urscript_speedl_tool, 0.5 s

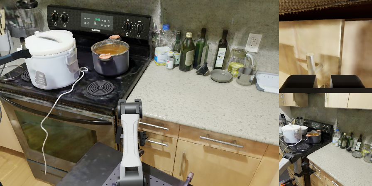R 44 922 884, 25 54 80, 18 -84 51, 2. Camera 1189, 0 58 82, 100 0 0

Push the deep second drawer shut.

speedl(in_tool([0.000, 0.005, -0.057, 0.21, 0.01, 0.00]), a=5)
rq_move(180)
